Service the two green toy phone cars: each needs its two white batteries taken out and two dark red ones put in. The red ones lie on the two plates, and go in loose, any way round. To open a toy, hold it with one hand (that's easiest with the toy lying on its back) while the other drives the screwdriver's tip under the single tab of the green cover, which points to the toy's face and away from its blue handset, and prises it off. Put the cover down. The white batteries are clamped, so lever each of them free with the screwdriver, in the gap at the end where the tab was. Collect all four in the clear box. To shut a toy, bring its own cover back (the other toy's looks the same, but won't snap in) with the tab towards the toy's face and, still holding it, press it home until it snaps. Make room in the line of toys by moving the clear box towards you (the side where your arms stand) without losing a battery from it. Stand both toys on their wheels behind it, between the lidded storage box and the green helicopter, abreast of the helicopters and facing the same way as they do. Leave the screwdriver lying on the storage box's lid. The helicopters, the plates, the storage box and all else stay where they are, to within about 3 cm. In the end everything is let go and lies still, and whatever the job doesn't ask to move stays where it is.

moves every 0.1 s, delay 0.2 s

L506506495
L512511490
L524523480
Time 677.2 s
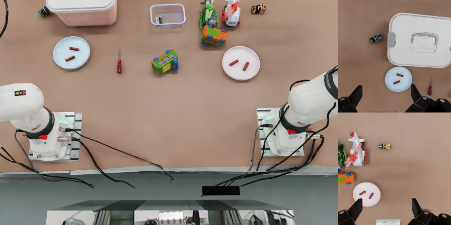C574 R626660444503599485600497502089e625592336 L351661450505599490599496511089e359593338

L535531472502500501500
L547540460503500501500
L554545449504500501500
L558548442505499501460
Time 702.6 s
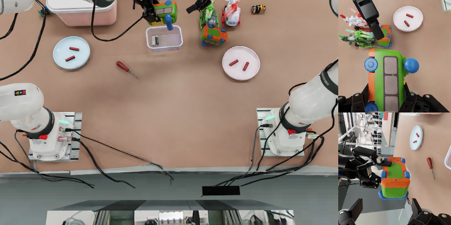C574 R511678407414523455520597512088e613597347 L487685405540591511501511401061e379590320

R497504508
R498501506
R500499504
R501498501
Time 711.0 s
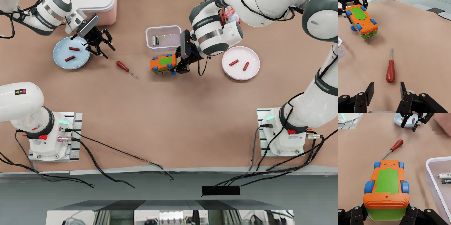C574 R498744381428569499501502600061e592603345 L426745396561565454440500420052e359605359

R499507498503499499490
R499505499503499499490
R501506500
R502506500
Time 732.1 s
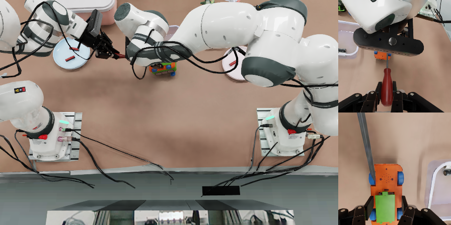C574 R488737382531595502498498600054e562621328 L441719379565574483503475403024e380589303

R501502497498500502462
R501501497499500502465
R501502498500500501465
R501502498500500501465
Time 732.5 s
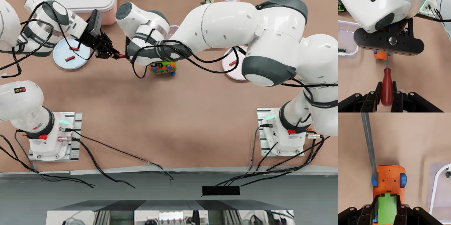C574 R487738381529596500498500600035e562621328 L441719379565574483503475403024e380589303

R501502498
R501502498
R501502498
R501501498
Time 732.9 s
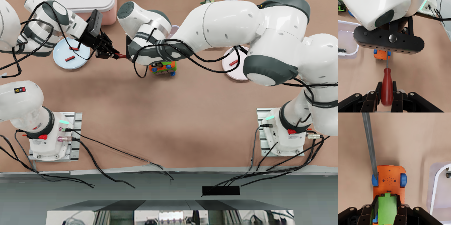C574 R487738381527596500498501600035e563620328 L441719379565574483503475403024e380589303

R500499498
R499496498
R498493499
R498490500
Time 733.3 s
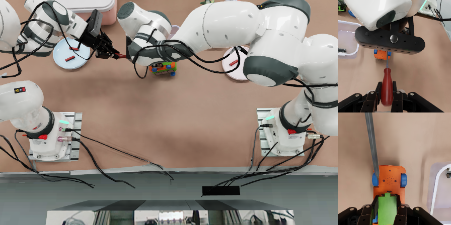C574 R487738381527596500498500600035e563620328 L441719379565574483503475403024e380589303

R495481500
R493473501
R492468502
R492465504
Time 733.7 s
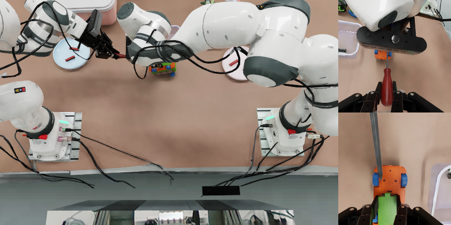C574 R487738380527596500498501600035e563619328 L441719379565574483503475403024e380589303

R494470505
R496477506
R497484506
R498487506
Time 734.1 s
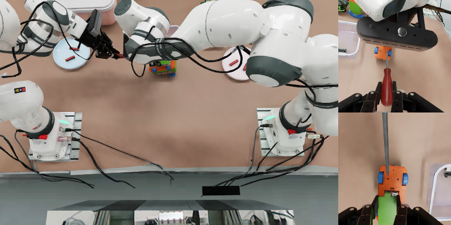C574 R485732379526596499497501600035e564618327 L441719379565574483503475403024e380589303

R498488506
R497489506
R497493506
R498497505
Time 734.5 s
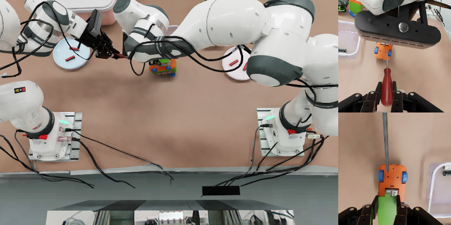C574 R485730379527596499498501600035e564618327 L441719379565574483504475403024e380589303

R500501504
R501503503
R501504503
R501503503
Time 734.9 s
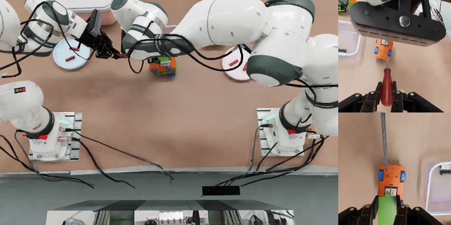C574 R485728380527596499498501600035e564618327 L441719379565574483504475403024e380589303

R500502503
R500500503
R500499503
R500499502
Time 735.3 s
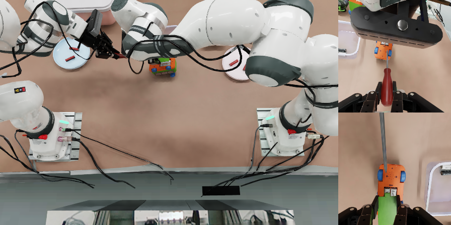C574 R485729380528596499498501600035e563618327 L441719379565574483504475403024e380589303

hold
hold
hold
hold
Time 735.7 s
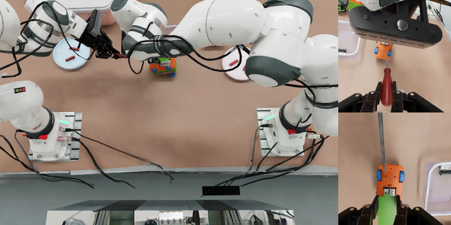C574 R485729381528596500497501600035e563619327 L441719379565574483504475403024e380589303

hold
R497492500
R495484500
R494480494500501501490
R495479487500501502490
R498488476499501504490
R500495465499501506490
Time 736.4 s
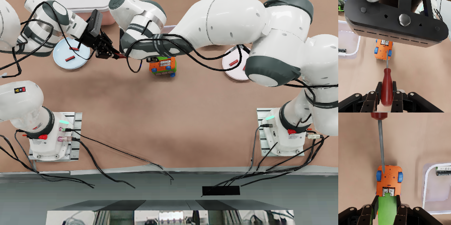C574 R483726381527596501498500600035e564618327 L441719379565574483503475403024e380589303

R502509450499501510490
R504521439499501513490
R507534430498501514490
R510543426497501515490
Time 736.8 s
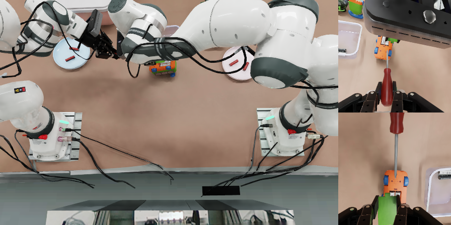C574 R479726375521598503498498600035e565615324 L441719379565574483503475403024e380589303

R511545433496502514490
R512544442495503512490e513487492
R512536458495503509490e508493497
R510528470496504507490
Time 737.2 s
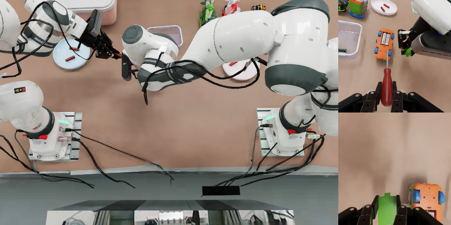C574 R478739357508600504496496600035e569611319 L441719379565574483503475403024e380589303

R507521481496504506490
R505518488496504504490
R504518491496503503490
R503520493496503502490
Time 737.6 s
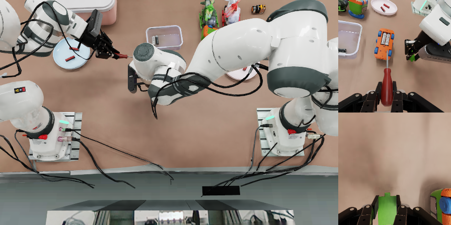C574 R480749349502600504497496600035e568611317 L441719379565574483503475403024e380589303

R503520494496503502490
R502519494497502502490
R502513494497502502490
R501508493497502502490
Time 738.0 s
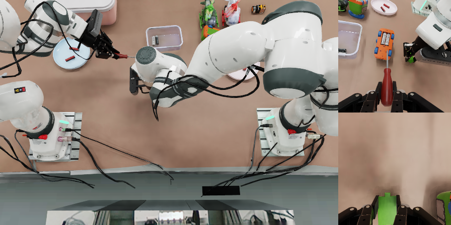C574 R481753349502600503498497600035e567613318 L441719379565574483503475403024e380589303

R501504493496502502514
R500501494496502503514
R500501494496502503514
R500501494496502502509
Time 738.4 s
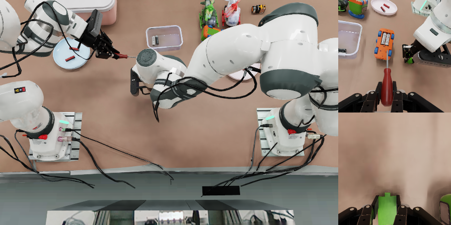C574 R481756349502600503498497600037e566614318 L441719379565574483503475403024e380589303

R502501495497501502500
R503501497
R503501498
R503499498
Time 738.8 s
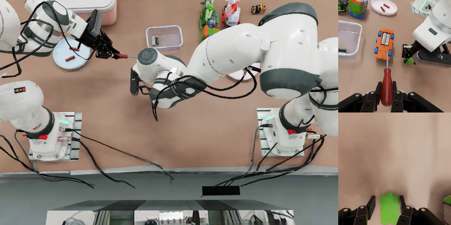C574 R480756348500600501500499600049e566614318 L441719379565574483503475403024e380589303

R502498499
R501497499
R501497499
R501487499
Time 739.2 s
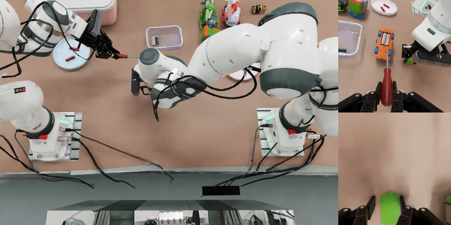C574 R481757347500600500500500600049e566614318 L441719379565574483503475403024e380589303

R501478500
R504462502498500502540
R508449505495499503540
R517435514491499509539
R523425521487500514526
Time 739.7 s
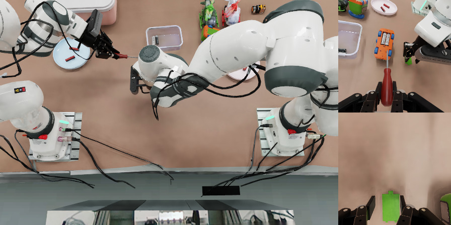C574 R480751348497600499500501600056e569611319 L441719379565574483503475403024e380589303

R531427529487500519513
R536432532488499523500
R537448532493500525500
R536462531497501526500
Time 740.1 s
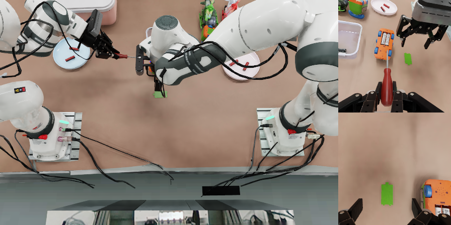C574 R483731355481597487498513599088e584600323 L441719379565574483503475403024e380589303

R533483530502502525500
R531497529505503524500
R525511527507505521500
R518515520506504515500
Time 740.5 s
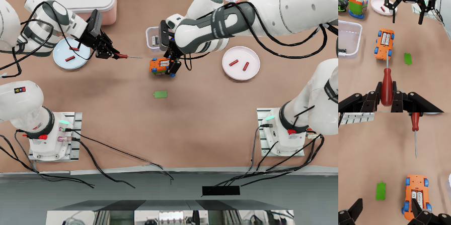C574 R493719367453587483495516599088e600593324 L441719379565574483503475403024e380589303

R513518519507505513500
R505514516506504511500
R502521517507505510500
R502528519507506510500
